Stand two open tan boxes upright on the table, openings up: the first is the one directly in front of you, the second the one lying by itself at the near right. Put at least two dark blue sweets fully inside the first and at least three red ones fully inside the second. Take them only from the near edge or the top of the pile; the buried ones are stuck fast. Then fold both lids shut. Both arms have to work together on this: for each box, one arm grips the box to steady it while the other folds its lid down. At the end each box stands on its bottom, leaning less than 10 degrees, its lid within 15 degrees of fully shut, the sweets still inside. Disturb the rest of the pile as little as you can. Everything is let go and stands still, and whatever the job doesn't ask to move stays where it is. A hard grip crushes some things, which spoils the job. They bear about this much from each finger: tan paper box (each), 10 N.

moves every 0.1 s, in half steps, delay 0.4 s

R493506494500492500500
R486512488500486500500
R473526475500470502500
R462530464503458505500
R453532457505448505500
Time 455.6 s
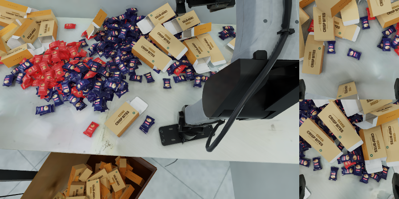C564 R530578359490589545598500520098 L314577319494589546598497517098

R447532458507442506500
R444534459506438508500
R440536458506436508500
R438536458506436508500
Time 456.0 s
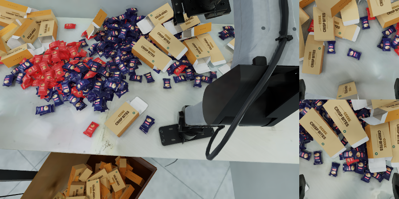C564 R528584355485590542595501531098 L314577319494589546598497517098

R437534455506434508500
R439534454506434508500
R442536452504436509500
R442538450504436509500
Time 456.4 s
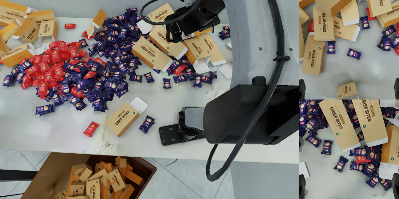C564 R522591349473589536583503555098 L314577319494589546598497517098

R440536450504436509500
R441536448504436509500
R443536448503436511500
R445536447503438511500
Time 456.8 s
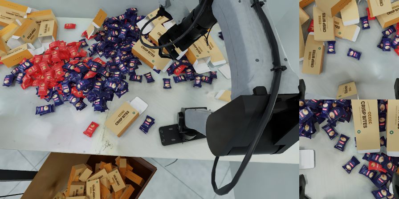C564 R514598342461588527563504577098 L314577319494589546598497517098

R445536447503438511500
R446536445503438511500
R446536445503440511500
R448536446501440511500
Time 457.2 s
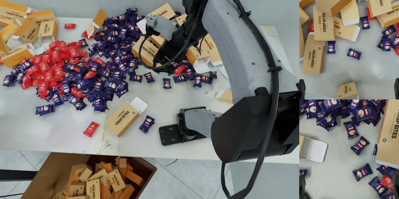C564 R507605335453587514537505593098 L314577319494589546598497517098

R448536446499440510500
R450538446498442510500
R450542446498442510500
R452542445497442512500
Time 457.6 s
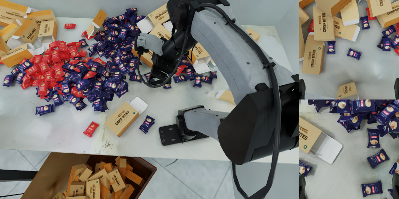C564 R500612328449586500508504600098 L314577319494589546598497517098

R454540445497442512500
R454540445496442509500
R454538445496444509500
R468526457496460509500
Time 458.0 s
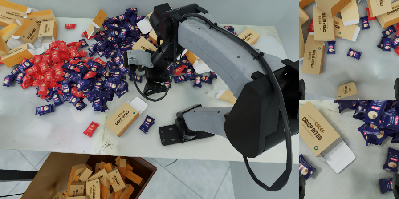C564 R493619321449585486478503598098 L314577319494589546598497517098

R473522460496464509500
R476520463494468507500
R477520459493468504500
R483520461491472504500
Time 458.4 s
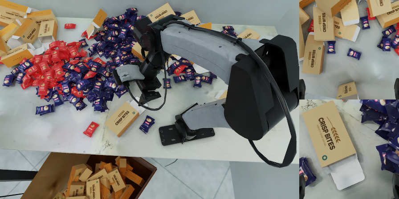C564 R486626315454584472451502587098 L314577319494589546598497517098

R486514464491476504500
R490512467491478504500
R492512467491480502500
R497506470489486501500
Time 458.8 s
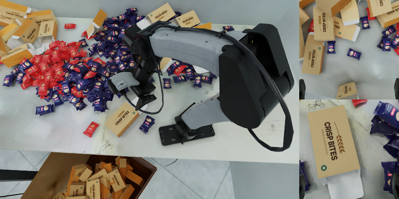C564 R482629312457584466438499578098 L314577319494589546598497517098

R497506470490488499500
R497508470490488499500
R496510468490484499500
R499508471490488499500
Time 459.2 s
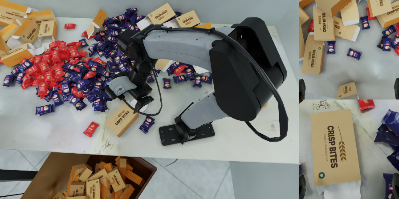C564 R479632310459584463430498572098 L314577319494589546598497517098

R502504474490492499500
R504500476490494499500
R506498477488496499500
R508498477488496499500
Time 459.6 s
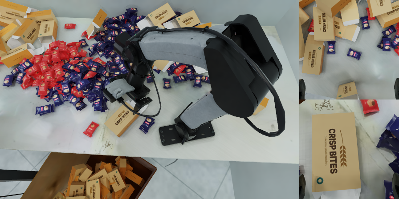C564 R478633309461584461427498568098 L314577319494589546598497517098

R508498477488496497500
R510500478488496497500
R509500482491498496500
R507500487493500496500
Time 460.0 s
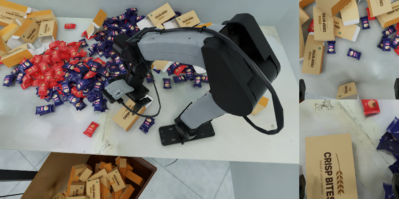C564 R477633308461583461425497567098 L314577319494589546598497517098

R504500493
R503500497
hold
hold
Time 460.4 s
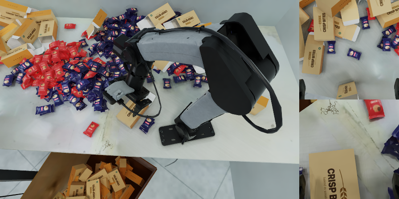C564 R478633306462582457424499565098 L314577319494589546598497517098

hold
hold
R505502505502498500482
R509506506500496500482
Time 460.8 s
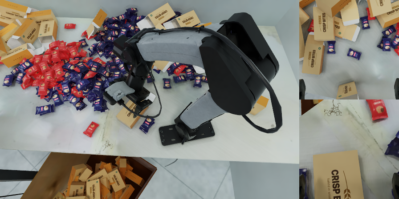C564 R478633305463581456424501565098 L314577319494589546598497517098

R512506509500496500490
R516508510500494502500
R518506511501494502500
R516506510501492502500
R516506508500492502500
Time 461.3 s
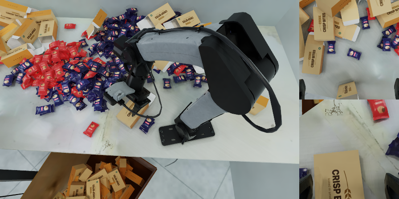C564 R479633305463581455424501565081 L314577319494589546598497517098

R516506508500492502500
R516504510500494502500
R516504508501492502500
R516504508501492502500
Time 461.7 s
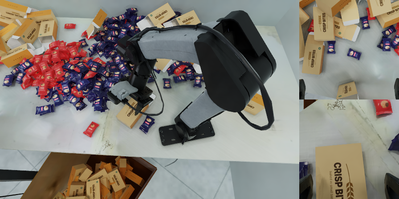C564 R481635307464581454422501563081 L314577319494589546598497517098

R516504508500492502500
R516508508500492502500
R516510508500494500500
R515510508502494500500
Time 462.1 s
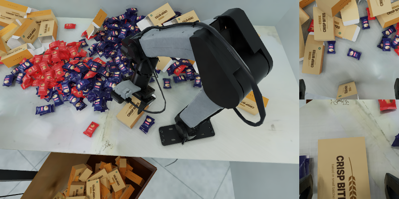C564 R483636308465581453421501561081 L314577319494589546598497517098

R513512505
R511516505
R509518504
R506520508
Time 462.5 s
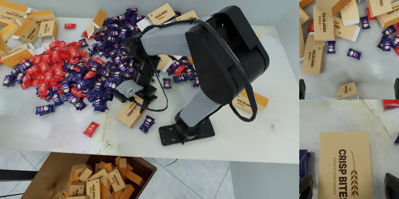C564 R485637309465580451419500558081 L314577319494589546598497517098

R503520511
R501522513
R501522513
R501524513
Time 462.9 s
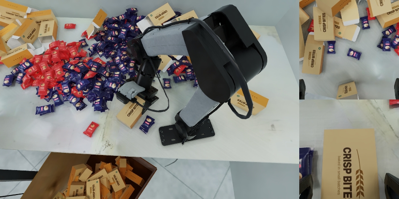C564 R486639308466579450418502557081 L314577319494589546598497517098

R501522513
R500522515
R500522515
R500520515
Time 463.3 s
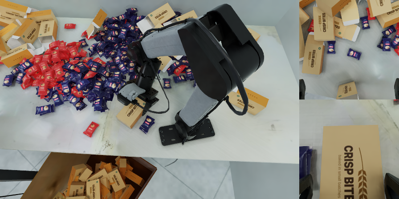C564 R486641308467579449418502557081 L314577319494589546598497517098

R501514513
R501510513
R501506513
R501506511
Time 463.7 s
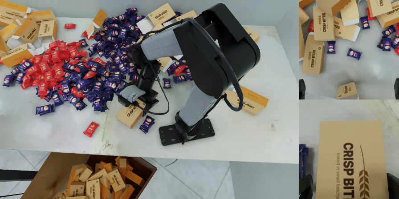C564 R486644308467579449418502557081 L314577319494589546598497517098

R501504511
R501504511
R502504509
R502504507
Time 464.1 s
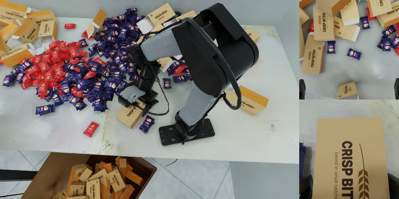C564 R486645308466579450418501557081 L314577319494589546598497517098

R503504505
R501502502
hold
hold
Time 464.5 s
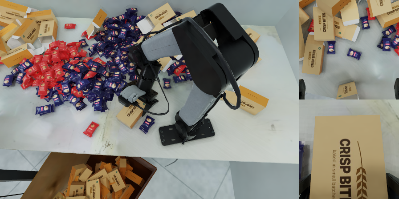C564 R486645309466580451418500557081 L314577319494589546598497517098

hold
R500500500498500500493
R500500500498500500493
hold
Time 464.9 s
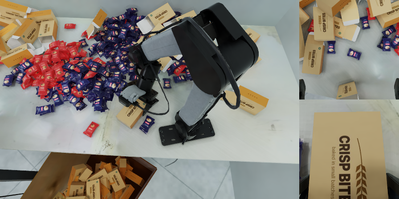C564 R486646310466581451418500557081 L314577319494589546598497517098

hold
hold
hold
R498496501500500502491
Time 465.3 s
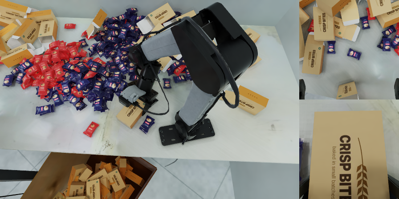C564 R486646310467580451418501557075 L314577319494589546598497517098

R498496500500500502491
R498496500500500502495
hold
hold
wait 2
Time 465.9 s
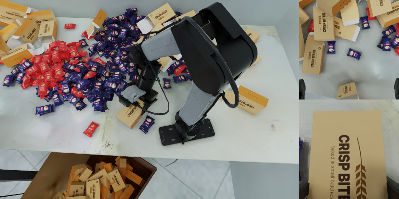C564 R487646310467580451418501557067 L314577319494589546598497517098

hold
R498482500
R498468500
R498446500
R500432498
R504432493
R507438489
R508462485495500497500
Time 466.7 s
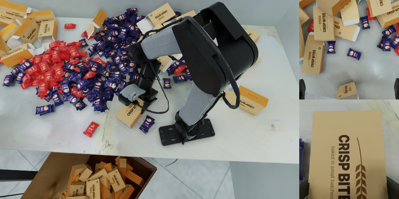C564 R486644310466580451418500557067 L314577319494589546598497517098

R507480487495500497500
R507492489
R503496495
R501496496
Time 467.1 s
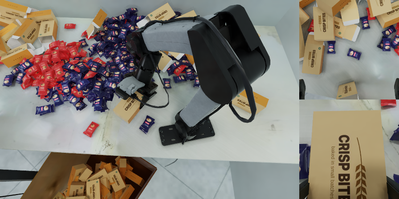C564 R485634311465581452418498557067 L314577319494589546598497517098

hold
hold
hold
hold
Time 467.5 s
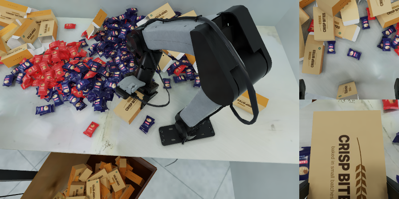C564 R486632310466580450418501557067 L314577319494589546598497517098

hold
hold
hold
R497492497506496500500 L513512505502504500470
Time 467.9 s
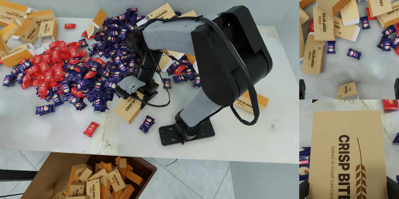C564 R486632310466580451418501557067 L314577319494589546598497517098

R493486494513494499500 L528522511506508501470
R490476491521490497500 L547538520510514502483
R490474491526488494500 L557538529517516504500
R493478496525490492500 L551530534521514505500
R493480496527492490500 L549528541523514506500
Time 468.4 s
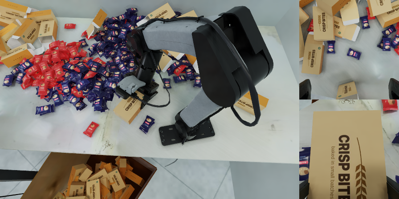C564 R486631310466580451417499556067 L315578319495589545599497516078

R493478496532492489500 L548530545526512504500
R493476496533490490500 L552532546526514504500
R490480499537490491500 L557530543526514502500
R489490503537492491500 L562524542530514503500
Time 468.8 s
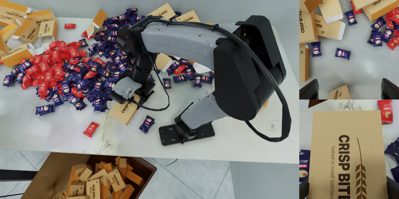C564 R483626307468585458413491549067 L325587320501588547600497504069

R489498503537492491500 L560520540530514503500
R485502509539492493500 L566516533531516502500
R478504513542492496500 L569510530531516500500
R473504516544492499500 L572506524532516498500
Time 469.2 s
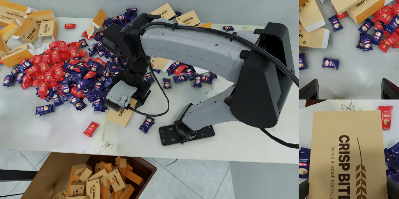C564 R481621303473591468409486539067 L336596324506585552600498492069

R469502517545494501500 L575500515530516495500
R467502516545494503500 L576494509530518495500
R467500516544494505500 L577490507531516493500
R465498516546492507500 L577488499529516493500
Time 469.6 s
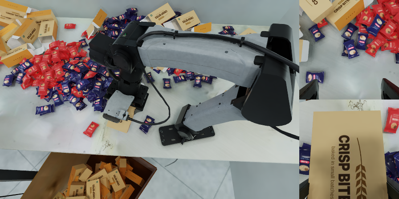C564 R481621300480596479405486528067 L348603325512580558598500479069

R463498515546492507500 L578488495529516491500
R463498515544492507500 L574486492527516490500
R461498515544494507500 L574484486528516488500
R461500515544492507500 L574482484526516486500
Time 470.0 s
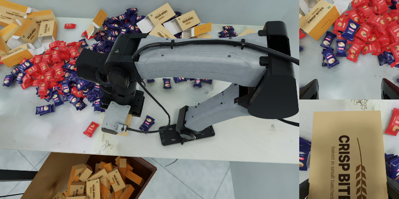C564 R479622297484598494403485516067 L361606323522574563594502465069

R458500512544492507500 L573482481526514486500
R458498512543492509500 L574480477525514484500
R456496512545492509500 L573480473525514484500
R454494511543492511500 L569478472523514481500
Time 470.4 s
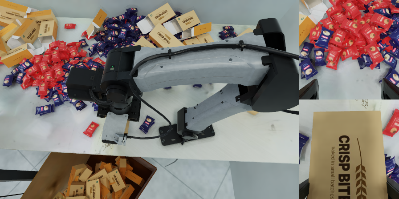C564 R477623295484598509401484504067 L374607318533568566588503453069

R454494509543492511500 L567480470523514481500
R455492507543490511500 L568482468522514479500
R455492505543490511500 L567484465520514478500
R455492505543490511500 L567488465520512478500
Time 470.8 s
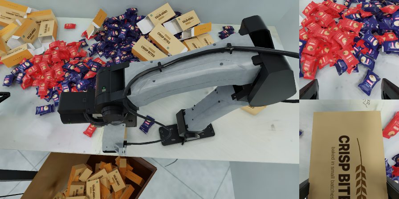C564 R474624293484596523401485492067 L387608311545561565581504441069

R453492505545488511500 L567490465518512476500
R454490503542488513500 L567496465516510477500
R456488501542488513500 L564502467514510477500
R456488501540488512500 L567504465515510475500
